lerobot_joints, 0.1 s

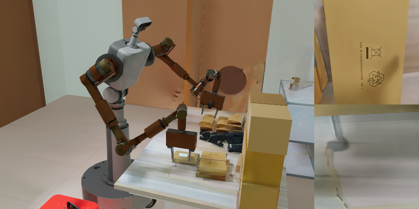R joints 150 -77 -89 -93 20 128 -76, 612 -312 61, 0 0 -100, 99 12 0, 84. L joints 21 71 -55 -96 -61 111 21, 596 252 99, -15 -18 -97, -99 -4 16, 83. Base. Camera 1119 -1680 892, -40 85 -34, 90 43 0
{"right_j1.pos": 150.4, "right_j2.pos": -77.2, "right_j3.pos": -88.6, "right_j4.pos": -92.5, "right_j5.pos": 20.2, "right_j6.pos": 127.6, "right_j7.pos": -76.3, "right_grip.pos": 100, "left_j1.pos": 21.2, "left_j2.pos": 71.2, "left_j3.pos": -55.2, "left_j4.pos": -95.9, "left_j5.pos": -61.3, "left_j6.pos": 110.5, "left_j7.pos": 21.0, "left_grip.pos": 99, "forward.pos": 0.0, "left.pos": 0.0, "turn_left.pos": 0.0}

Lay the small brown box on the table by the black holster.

{"right_j1.pos": 150.4, "right_j2.pos": -77.2, "right_j3.pos": -88.6, "right_j4.pos": -92.5, "right_j5.pos": 20.2, "right_j6.pos": 127.6, "right_j7.pos": -76.3, "right_grip.pos": 100, "left_j1.pos": 21.2, "left_j2.pos": 71.2, "left_j3.pos": -55.3, "left_j4.pos": -95.3, "left_j5.pos": -61.5, "left_j6.pos": 110.5, "left_j7.pos": 20.8, "left_grip.pos": 100, "forward.pos": 0.0, "left.pos": 0.0, "turn_left.pos": 0.0}
